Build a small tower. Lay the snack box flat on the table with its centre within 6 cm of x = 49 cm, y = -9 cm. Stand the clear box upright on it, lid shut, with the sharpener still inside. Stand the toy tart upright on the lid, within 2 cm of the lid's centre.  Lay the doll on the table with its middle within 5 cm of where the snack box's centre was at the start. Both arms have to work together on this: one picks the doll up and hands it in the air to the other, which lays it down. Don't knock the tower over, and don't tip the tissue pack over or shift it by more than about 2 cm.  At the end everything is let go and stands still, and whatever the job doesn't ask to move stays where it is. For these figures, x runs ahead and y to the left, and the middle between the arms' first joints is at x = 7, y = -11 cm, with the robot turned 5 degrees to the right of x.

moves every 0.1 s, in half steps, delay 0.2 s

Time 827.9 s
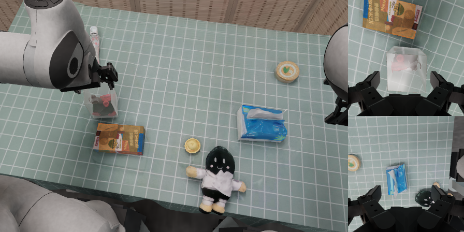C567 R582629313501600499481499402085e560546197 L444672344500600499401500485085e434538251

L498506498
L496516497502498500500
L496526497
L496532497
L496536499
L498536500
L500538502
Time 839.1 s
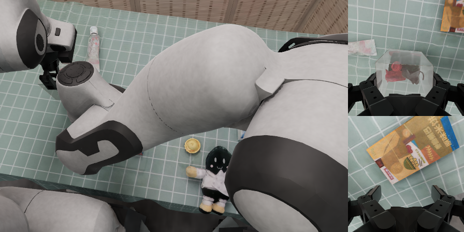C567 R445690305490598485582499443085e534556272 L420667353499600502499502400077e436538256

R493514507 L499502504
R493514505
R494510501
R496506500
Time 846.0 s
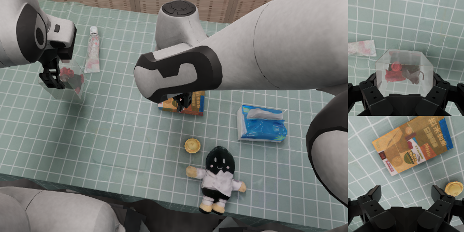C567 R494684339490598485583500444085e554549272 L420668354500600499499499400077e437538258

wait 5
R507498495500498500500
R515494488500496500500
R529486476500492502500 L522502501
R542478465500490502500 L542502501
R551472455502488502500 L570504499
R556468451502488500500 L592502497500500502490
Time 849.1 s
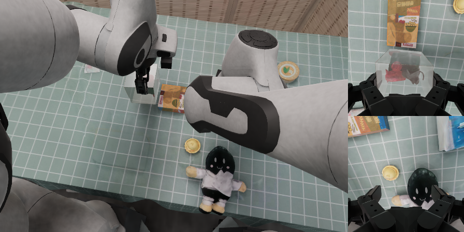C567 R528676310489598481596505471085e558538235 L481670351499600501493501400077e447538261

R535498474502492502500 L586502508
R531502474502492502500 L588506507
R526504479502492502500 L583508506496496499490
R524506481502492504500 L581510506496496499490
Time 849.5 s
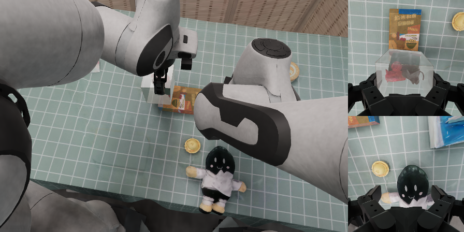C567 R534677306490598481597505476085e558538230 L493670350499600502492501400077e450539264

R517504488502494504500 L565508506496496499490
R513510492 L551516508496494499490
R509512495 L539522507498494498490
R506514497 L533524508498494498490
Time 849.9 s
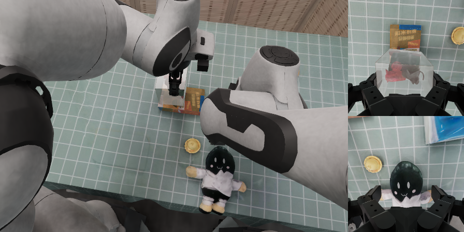C567 R537678302489597480598506479085e558538228 L502672350499600501491501400077e453540268

R504516501 L531524506498494498490
R502514504 L527520507
R501514506 L523518507
R499514508 L519518508
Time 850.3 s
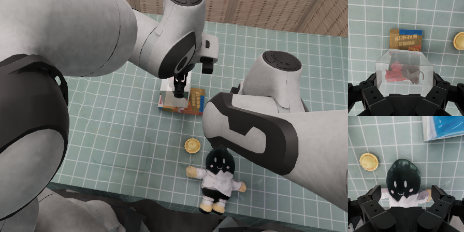C567 R538680300489597479598506479085e559538228 L505675350499600501492501400077e455541272

R497516508 L517518506
R495516509 L517516506
R493514509 L515510506
R493512509 L515504506
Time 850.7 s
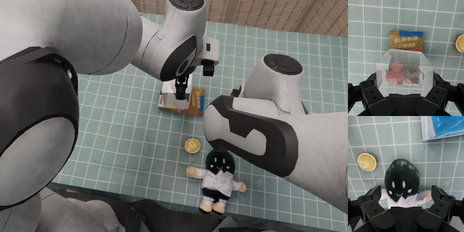C567 R539681300489597480598506479085e559538228 L505678350499600500492500400077e456542274

R493510511 L515500506
R493510511 L515498506
R493510509 L515498506
R495506505 L513500506
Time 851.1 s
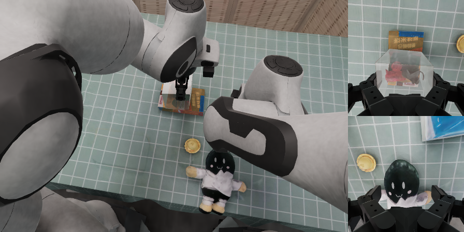C567 R539682300489598481598507479085e559538229 L506679350500600500492500400077e457542275

R496504502 L509500505
hold
R498498502
R498496502 L496500499
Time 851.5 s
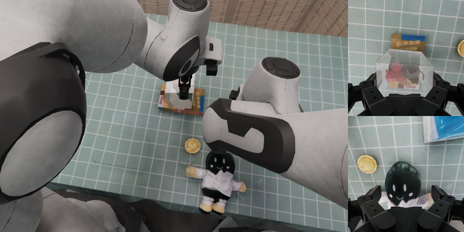C567 R539683301489598481598507480085e559538231 L508679351500600501494501400077e457543275

R498496502 L494500497
R498496502 L494498497
R498496502 L494498497
L496498497
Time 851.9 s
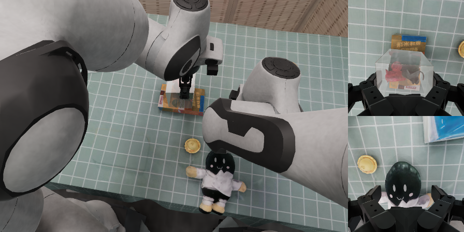C567 R538683301489598481598507480085e559538231 L508679351500600500494500400077e458543276

L496498497
L498498496
hold
hold
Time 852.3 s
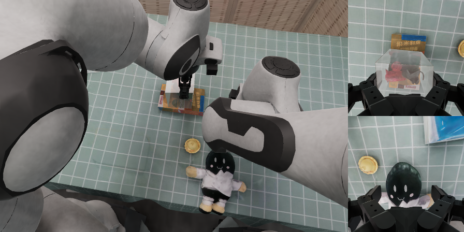C567 R538683301489598482598507480085e559538232 L508679351500600500494500400077e458543276

R498516498498502498500
R494532499498506498500
R490552497500508498500
R486568498500512498500
R485576492498510498500
R486576488498506498500
R488568485
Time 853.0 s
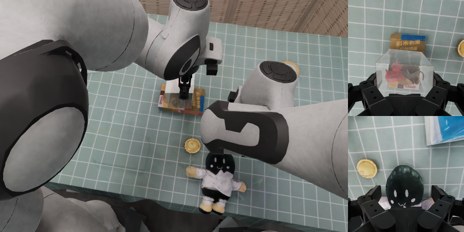C567 R537688302488598482597508477085e559538238 L508680351500600500494500400077e458543276

R488560487
R489548489
R491536493
R491524495
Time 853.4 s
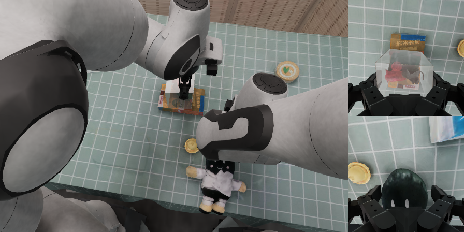C567 R537696300488598482597507475085e559540249 L508679351499600500494500400077e458543276

R492516499
R492510499500502500460 L498500500500502500514
R492508501500502500460 L498500500500502500507
R492506501502500500460 L498500500500502500507
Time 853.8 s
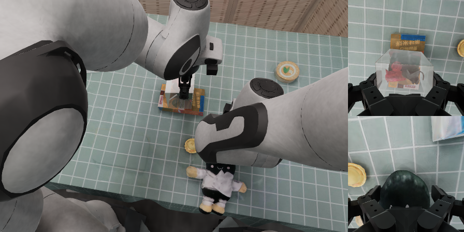C567 R536699299488598481597507475083e559541253 L508679351499600500494500400077e457543276

R492506501500500500460
R494508499500500500460
R494508499500500500460
R494508499500500500460 L498504498
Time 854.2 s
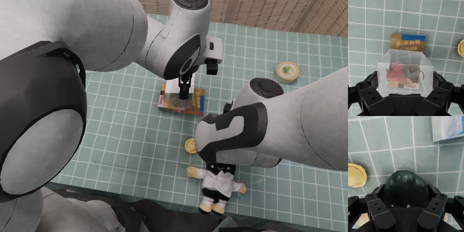C567 R536699299488598481597507475069e559541253 L508679351500600500494500400084e457543276

R494508499
R494508499
R496508499
R498508498
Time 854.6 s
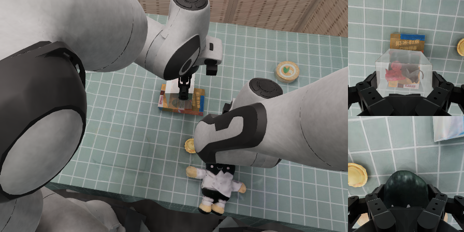C567 R536699299488598482597507475069e559541253 L507679351499600500493500400084e457543276

R498486498 L502492502
R498466498 L502482502
R500436500500504500490 L502470502
R500408498500508498490 L502460502
R504400500500508498490 L502460502
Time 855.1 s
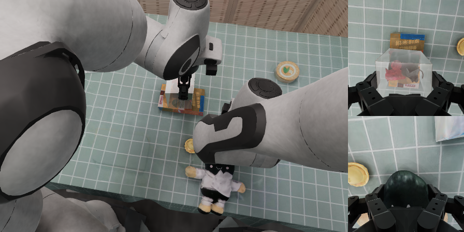C567 R535699300488598482597507476069e558541251 L507679351499600500493500400084e457542275

R506402499502522498490 L504454501
R510412497502536498490 L504452501
R511422493500548498490 L506446501
R515428488500552498490 L508444501
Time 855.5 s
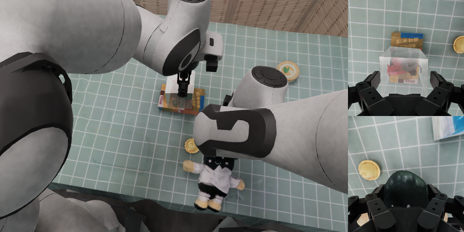C567 R533689301486597482595508469069e559539240 L507673351499600500493500400084e455541271

R517430488500554496490 L508436497499498494500
R519430488500556496490 L507430493497500490500
R519432490500556498490 L504422487497500488500
R517434490500556498490 L502414484496502486500
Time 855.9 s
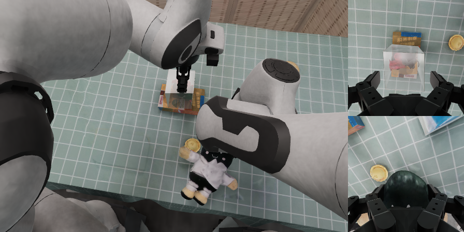C567 R532681302482597486584508447069e559538228 L506666350499600501493501400084e453540266

R517438492500556498490 L499412476498502484500
R515440494500558498490 L494412467498502484500
R514444496500558498490 L486422451498502484500
R512446499500558498490 L480434438498502484500
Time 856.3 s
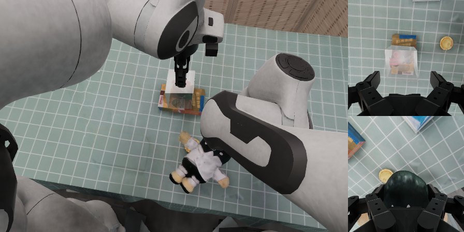C567 R532674304479597491566508426069e558539218 L506654348504600500491500400084e448538257

R510450503500556498490e469530415 L475448425498502484500
R511452507498556496490e464530422 L473458415498502484500
R509454511498556496490 L473468409498502484500
R508456513498554498490 L475474412498502484500
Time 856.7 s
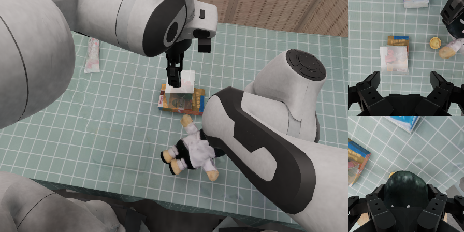C567 R531668307477597498543508410069e557541211 L502645342509600499490500401084e442538246

R507462509500540498490 L483482430498500486500
R505464511498538498490 L486486439501500488500
R505468511498536498490 L492488449499500488500
R504468514498536498490 L494490452499502488500
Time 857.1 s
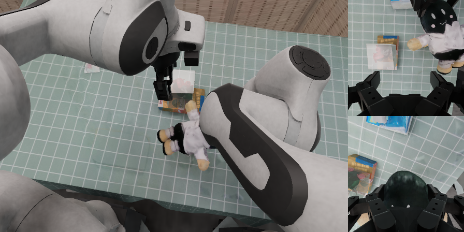C567 R531664310478597503520508402069e553543207 L497641331513599498489500401084e435540233

R505472509498528498490 L500492464499502490500
R505474509500526498490 L502492468499500490500
R507476509500524498490 L505492471499500490500
R507476511500524498490 L505492471497500490500
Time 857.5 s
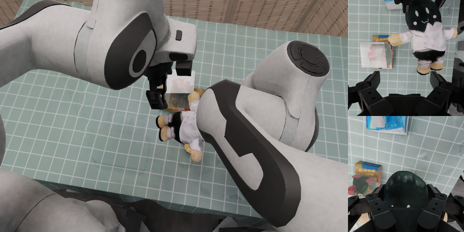C567 R530662312479598506505507400069e552543206 L495640326515599499488500401084e431543226

R508476513500524498490 L505492471497500490500
R509478509502518498490 L505492477497500490500
R509478509502518498490 L507492479497502490500
R509480511502518498490 L507492477499502490500
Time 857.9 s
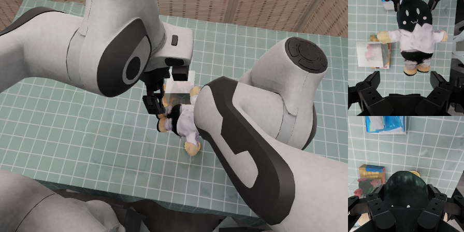C567 R529661314479598507495506400069e551544206 L494640323516599498488500401084e429545223

R511482509502514498490e473514477 L508494481497500492500
R511482507502510498490e475514477 L510494485497500492500
R512484502502508498490 L511494489497500492500
R514484500502506498490 L513494490497500492500
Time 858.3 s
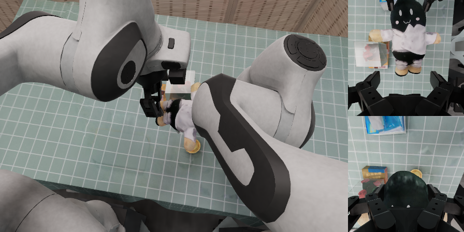C567 R529660316479597508489506401069e549544206 L493640321517598498488501401084e427546220

R514484498 L513496492497500492500
R514484498 L513496492497500492500
R512486497 L511496493
R507490493 L507498495
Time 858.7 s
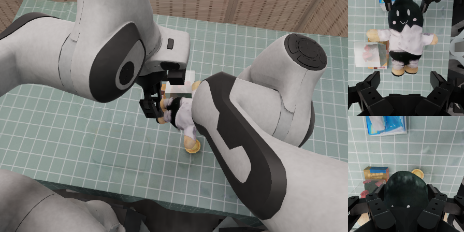C567 R529660317479597509488507401069e548544206 L493639321519598498488500401084e427546220

R503494492 L504498498
R503498494
R503502496
R504506498
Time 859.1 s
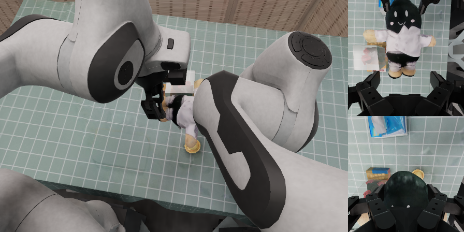C567 R530658316480597510486507401069e547545203 L495639320521598497488500401084e426546220

R502506498
R502504500
hold
hold
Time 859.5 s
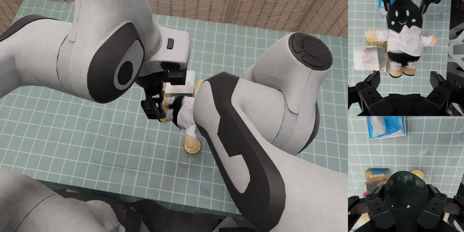C567 R530658316480598510486507401069e547546203 L495639320521598497488500401084e426546220

hold
L500518504500502502500
L501536506500506502500
L501554510500508500500
L506566513502508500500
L508556515
L512552515
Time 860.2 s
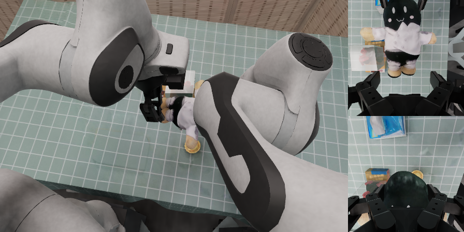C567 R531658316480598510486507401069e547546203 L494643319520598496485499401084e426546221

L514544514
L516542512
L514532512
L513530510
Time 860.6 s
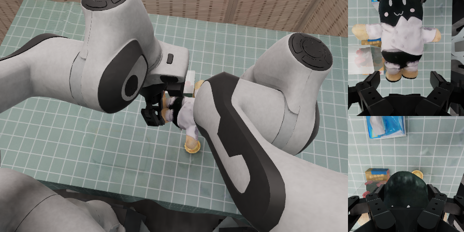C567 R531658316480598509486507401069e547546203 L494649319520598496483499401084e428544225

L512526513
L512526513
L511528511
L511528511
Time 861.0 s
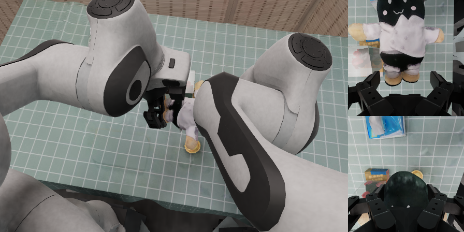C567 R530658316480598509486506401069e547546203 L495653319520598496483499401084e429543227

L511528511
L511522511
L509516511
L509512511502500500460
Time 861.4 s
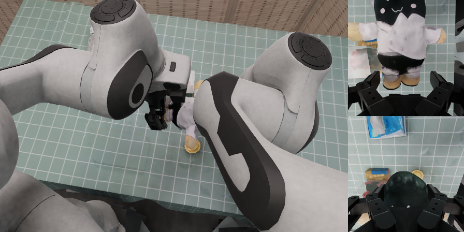C567 R530658316480598509486507401069e547546203 L496655319521598496483499401084e429542229

L509508511502500500460
L509508511502500500460
L509510509502500500460
L507510505500500502460
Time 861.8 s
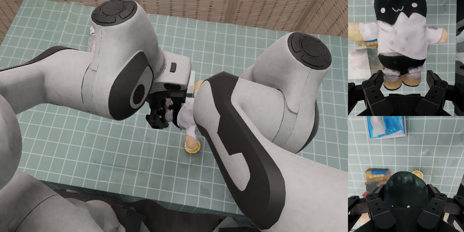C567 R531658316481598509487507401068e547545204 L496656320521598496483500401068e430542230

R498496502 L506508501498500502460
R498496502 L506506501498500502460
R496494502 L504504501500500502460
R496494502 L504504501
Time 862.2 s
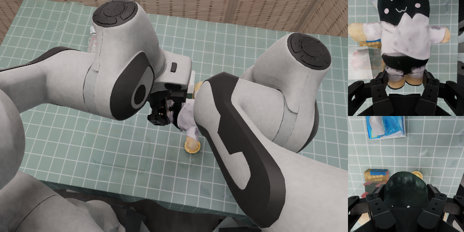C567 R531659316481598509487506401068e547545204 L496657320521598497483500401055e430542231

R494494503
R494494503
R494494503
R494494503
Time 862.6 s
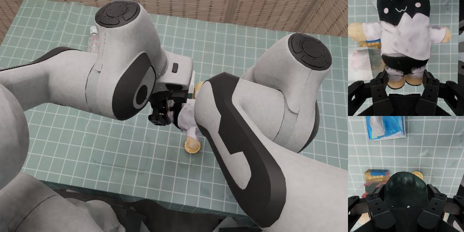C567 R531659316481598509487506401068e547545204 L497657321520598497483500401055e431541232

R494494503
R494494503 L502496500
R494494501 L502496500
R494494501 L502496498
R494496501 L502496498
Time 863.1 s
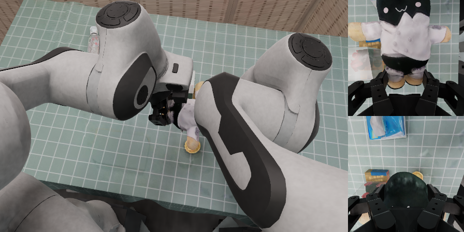C567 R531659316481598509487507401068e547545204 L497658321520598497483500402055e431541232

R494498501 L502496498
R494498499 L502496498
R494498499 L501496496
R494498499 L501496496
R494498499 L501496496
R494500499 L501496496
R494500499 L501496496
R494500499498500500517 L501494496
R494500499498500500517 L501494496
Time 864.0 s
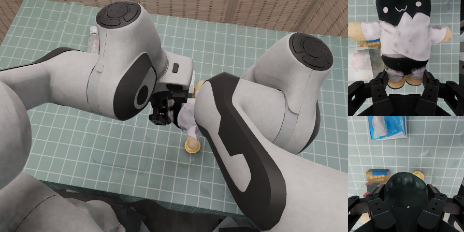C567 R531658316481598510487507401068e547546203 L497658321520598497483501402055e431541232

R494500499498500500517 L501494496
R496502497498500500511 L501494496
R501510490 L500494498
R506516483 L498492498
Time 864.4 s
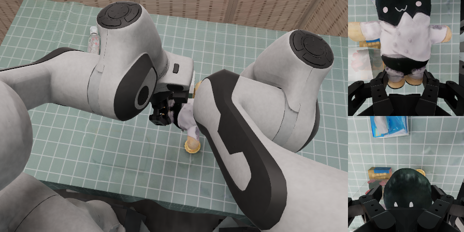C567 R530657318480597511486508401084e547546203 L497658321520598497483501401055e432541232

R508518483 L498492500
R508518485 L498492500
R508516487 L498490502
R509512491 L498490502
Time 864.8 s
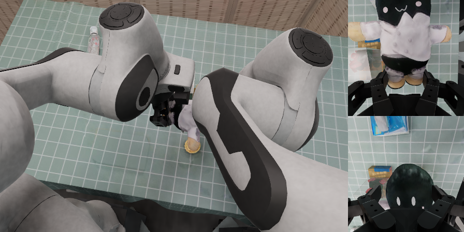C567 R529656317479597511486508401085e547546203 L497658320519598497483500402055e432541232

R505508495 L496492502
R504504500 L496494502
L476496505
L457498507
